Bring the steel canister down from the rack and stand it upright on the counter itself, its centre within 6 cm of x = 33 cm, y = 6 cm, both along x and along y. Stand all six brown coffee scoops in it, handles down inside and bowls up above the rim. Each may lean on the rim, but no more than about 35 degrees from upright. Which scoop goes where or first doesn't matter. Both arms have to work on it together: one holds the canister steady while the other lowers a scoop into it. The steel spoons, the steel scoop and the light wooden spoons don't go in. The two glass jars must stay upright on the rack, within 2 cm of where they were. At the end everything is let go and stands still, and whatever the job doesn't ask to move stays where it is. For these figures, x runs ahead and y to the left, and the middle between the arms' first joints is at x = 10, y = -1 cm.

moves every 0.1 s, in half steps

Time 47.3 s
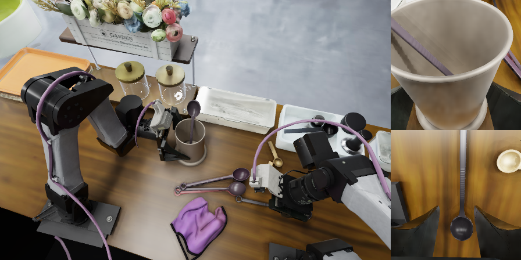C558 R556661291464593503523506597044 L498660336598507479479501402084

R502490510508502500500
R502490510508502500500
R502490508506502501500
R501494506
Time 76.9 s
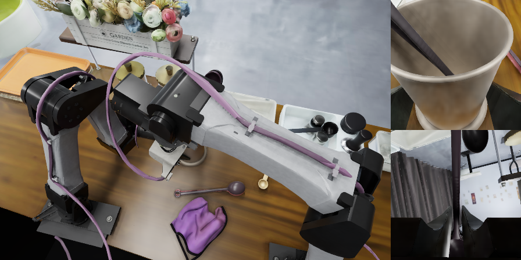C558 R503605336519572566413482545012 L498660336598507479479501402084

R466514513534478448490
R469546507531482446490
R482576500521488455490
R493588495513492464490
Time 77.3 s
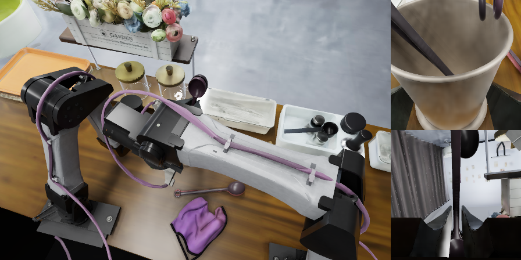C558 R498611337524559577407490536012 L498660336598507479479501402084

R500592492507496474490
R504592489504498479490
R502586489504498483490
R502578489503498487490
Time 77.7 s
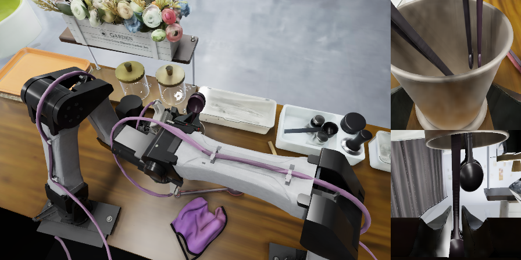C558 R499623337526558578407494535012 L498660336598507479479501402084

R502562491503500487490
R502558491503500487490
R498556492503498487490
R500560492503498485490
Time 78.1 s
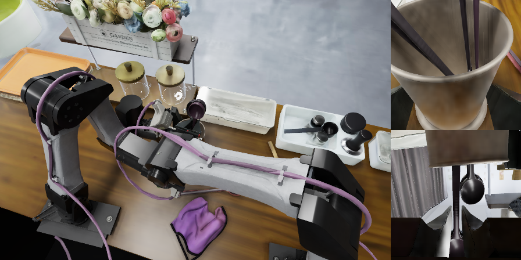C558 R499628336525558578407493536012 L498660336598507479479501402084

R500558492502498483490
R502554491502498483490
R502552491502498483490
R503550493503498485490
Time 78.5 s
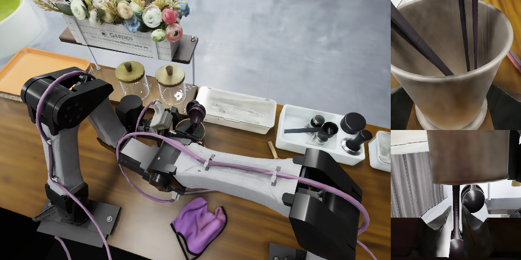C558 R499632336525557578407493535012 L498660336598507479479501402084

R501548494503500485490
R503548493501500484490
R503542493501498485490
R503534493503498485490
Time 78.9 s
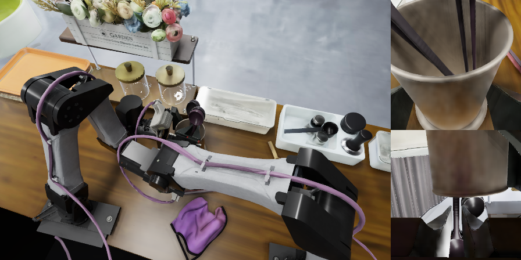C558 R499635336526557578407494536012 L498660336598507479479501402084

R503532493503498485490
R503530493501498485490
R503528493501498485490
R503530493501498485490
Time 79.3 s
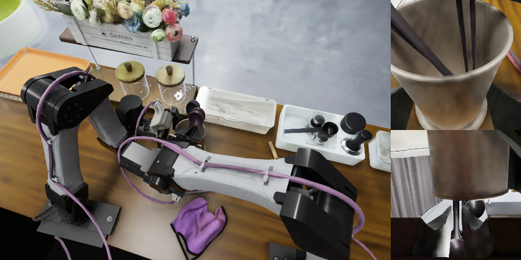C558 R499636336527557578407495536012 L498660336598507479479501402084

R503526493501498487490
R501516496502500491490
R502506498
hold
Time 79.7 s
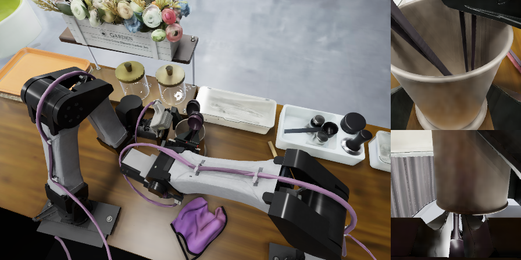C558 R499638335529555579406499535012 L498660336598507479479501402084

hold
hold
R502500500500500500518
R500500500500500500518
R500500500500500500515
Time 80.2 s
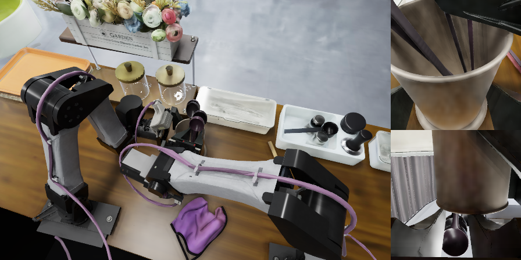C558 R499638335529554579406499535028 L498660336598507479479501402084

hold
hold
hold
hold
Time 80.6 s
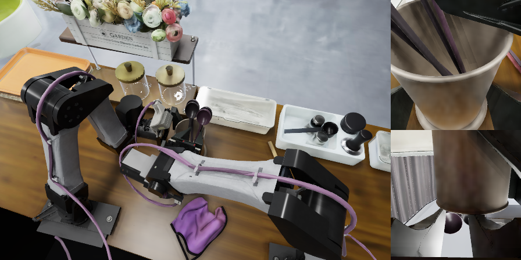C558 R499638335529554579406499535028 L498660336598507479479501402084

R494488483
R488478466
R476458444499502506500
R465442432501504516500
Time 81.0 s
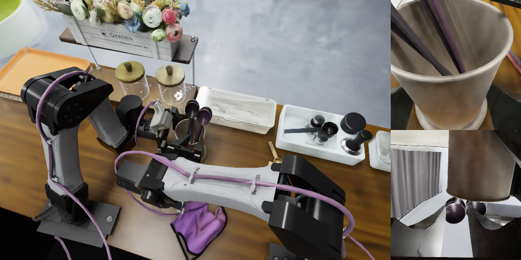C558 R499635328532554578406507534028 L498660336598507479479501402084

R478456445495516532500
R497482466487526544500
R514504481480532547500
R521512485475534546500
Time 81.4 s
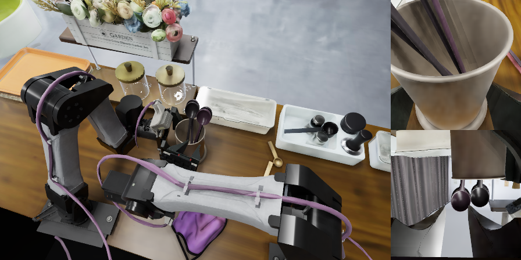C558 R498633321531562572409497542028 L498660336598507479479501402084

R526510488473536547500
R527504490472538549500
R526498488472538551500
R523492485473538553500
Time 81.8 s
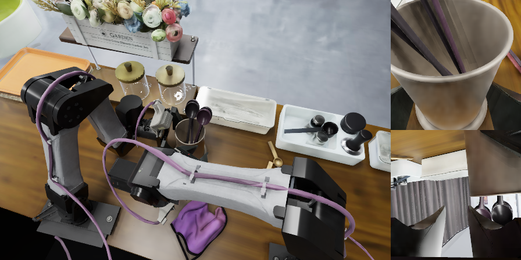C558 R503638319532576557419490558028 L498660336598507479479501402084

R523490483475536553500
R520494479474536551500
R522500477472536549506
R523508475471536545506
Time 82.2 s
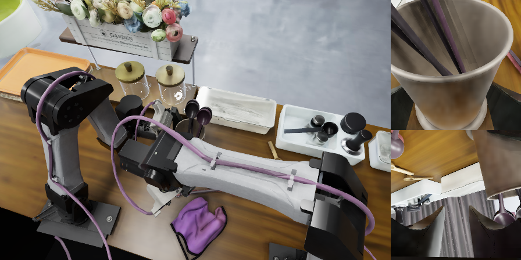C558 R507639317525587543434483573032 L498660336598507479479501402084

R521514475471536545506
R519514473471536547500
R516512472471536547500
R516510470471536547500
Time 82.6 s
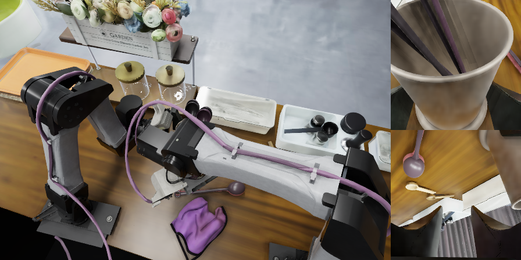C558 R511643314515595528451483585036 L498660336598507479479501402084

R512512469471534547505
R510514469469534546505
R507512468469534546506
R505512468469534548500
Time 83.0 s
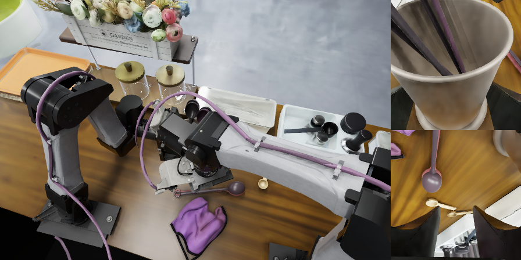C558 R515648311503599514470487595043 L498660336598507479479501402084

R503510467469532548500
R503510467469532548500
R498516470472528543505
R494520473477522538505
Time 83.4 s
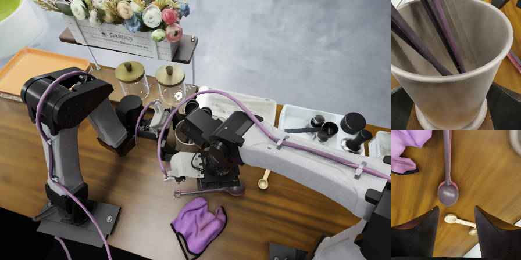C558 R518653308487599503488495599047 L498660336598507479479501402084

R491520477482516532500
R490510482485512526500
R489502488490508521500
R487498495496506519500
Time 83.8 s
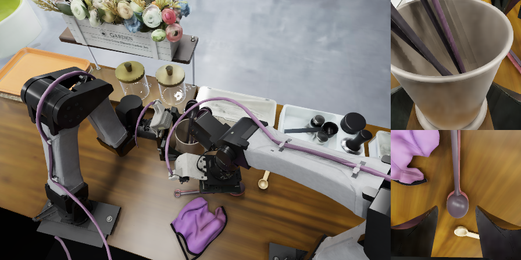C558 R518658305481598498493501600048 L498660336598507479479501402084

R489500496498504517500
R489498498497504515500
R490498500499502515500
R490500500499502515500
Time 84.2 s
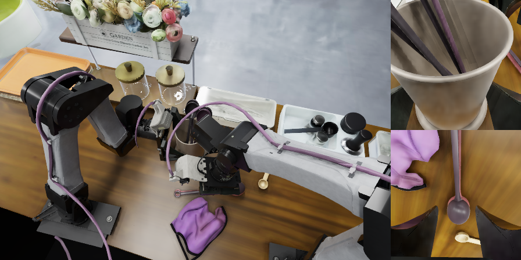C558 R518661305480598498494501600048 L498660336598507479479501402084

R492498500499502513500
R492492500499502513500
R490488502499502513500
R490486502499502513500
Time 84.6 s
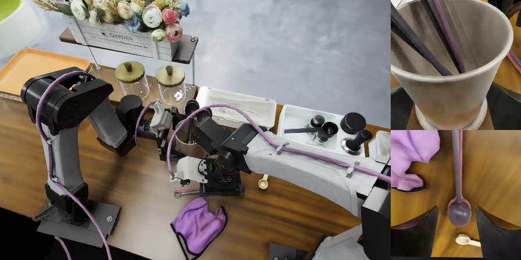C558 R518662305480598498494501600048 L498660336598507479479501402084

R490486502499502513500
R488486503499502513500
R490486500498502511500
R492488500500500508500
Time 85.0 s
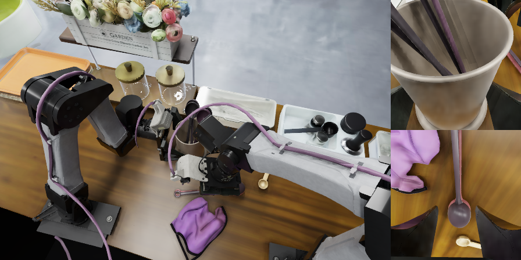C558 R517661305476597497495502600048 L498660336598507479479501402084

R494492501
R498496500
hold
hold
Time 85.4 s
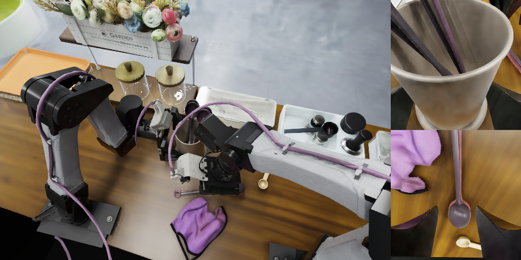C558 R517660305474596497495502600048 L498660336598507479479501402084

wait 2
R503518503500496498491
R505534505500492498491
R507546503500492498486
R508554498497492497491
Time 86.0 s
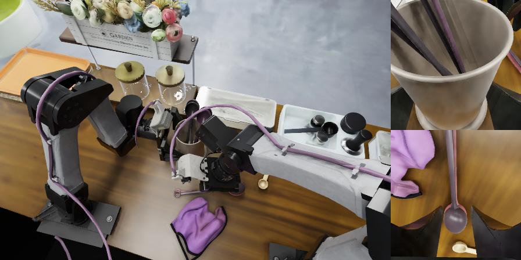C558 R517663306472596499494499600034 L498660336598507479479501402084

R507554494494494493493
R507554492494494493500
R505548493494494493500
R507542492494496493500
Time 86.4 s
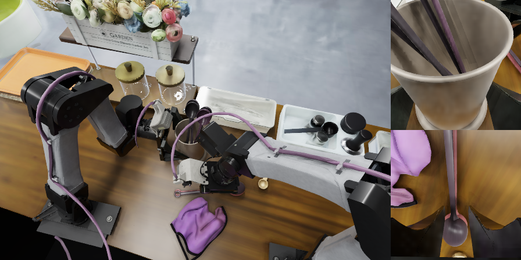C558 R517669306472596499493499600030 L498660336598507479479501402084

R505532493495496495482
R505524493495496495482
R505520493495496495490
R505518495495496495500
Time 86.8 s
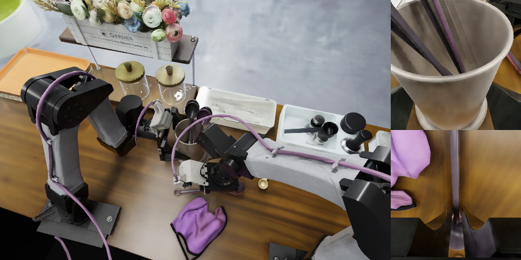C558 R517670306472596498493500600013 L498660336598507479479501402084

R505518495495496495500
R505518495495496495500
R505518495495496495500
R503514495
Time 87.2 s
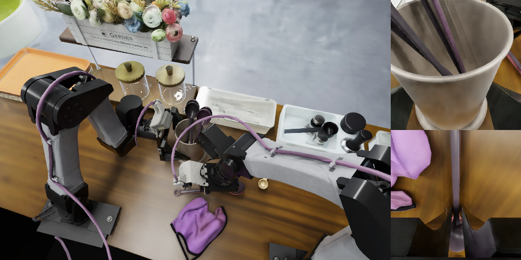C558 R517671306473596498492500600013 L498660336598507479479501402084

R503512495
R503512495
R503514495
R503512497497498497487
R503514495497498497487
R503514495497498497488
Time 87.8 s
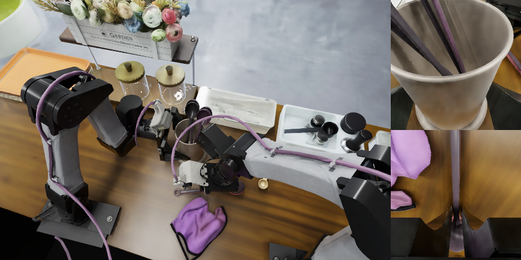C558 R517671306473596498492500600012 L498660336598507479479501402084

R503514495497498497488
R503512495497498497488
R500496500
R497480503500498500490
R495450505
R493420508
R485426516508500507490
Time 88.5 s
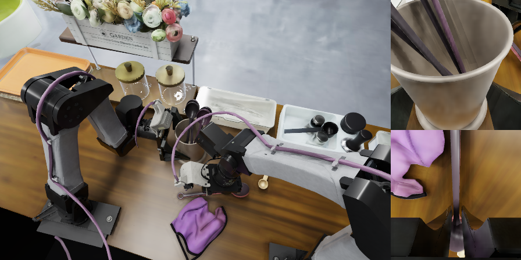C558 R519668304477597492491506599012 L498660336598507479479501402084

R478440523513500512490
R484458520512500510490
R487468515510500506490
R488468513508500507490
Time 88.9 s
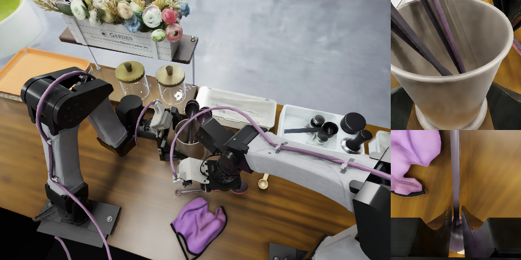C558 R518665305476597494491504600012 L498660336598507479479501402084

R488468513508500507490
R488472513508500507490
R492480510507500505490
R497492505
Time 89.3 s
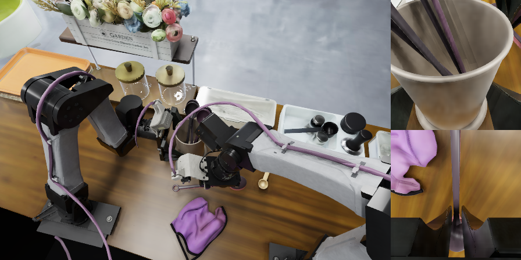C558 R516661306472596497491500600012 L498660336598507479479501402084

hold
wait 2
R498476511507494494490
R494452522514486489490
R488424539525478484490
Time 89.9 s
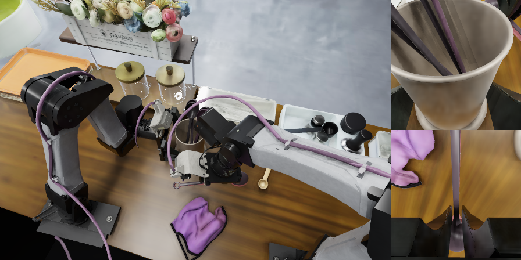C558 R517656308476597500489498599012 L498660336598507479479501402084

R484412548533470481490
R484412550536466476490
R485420554537466472490
R487434554536466468490
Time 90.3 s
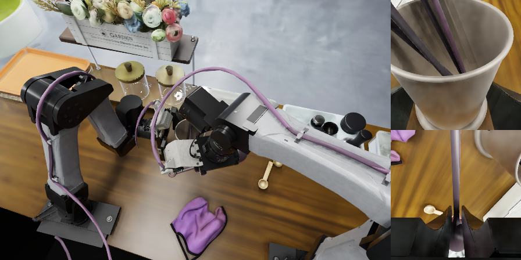C558 R514638316483598514473481594012 L498660336598507479479501402084

R487444554533466464490
R487448552533466462490
R483448553533466462490
R482452551534466460490
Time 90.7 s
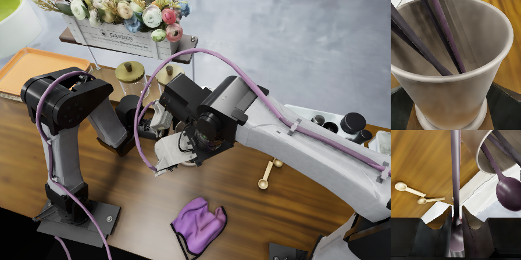C558 R511626323494596529454472584012 L498660336598507479479501402084

R480456551534466460490
R480460549534466458490
R480462547531468456490
R479466543531468454490
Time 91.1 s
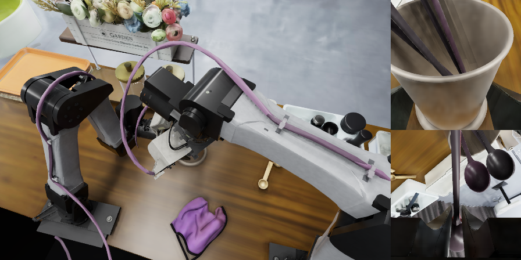C558 R508617329503590544437467570012 L498660336598507479479501402084

R476468542533470452490
R476470540532470450490
R474470538532472450490
R473472537532472450490
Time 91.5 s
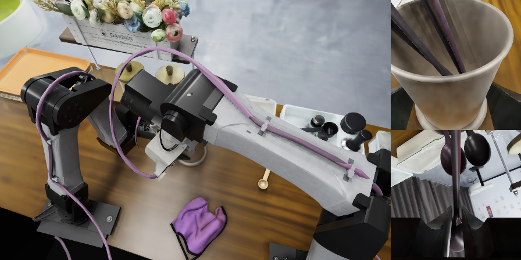C558 R504610334511580559421471555012 L498660336598507479479501402084

R470474533532474448490
R468474530532476448490
R463474528534476448490
R463476526533478446490
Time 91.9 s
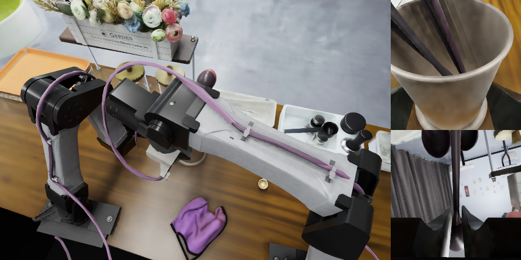C558 R500604338518567572410481540012 L498660336598507479479501402084

R464474522535478443490
R465514516530484451490
R467554509525488454490
R480596500512494459490
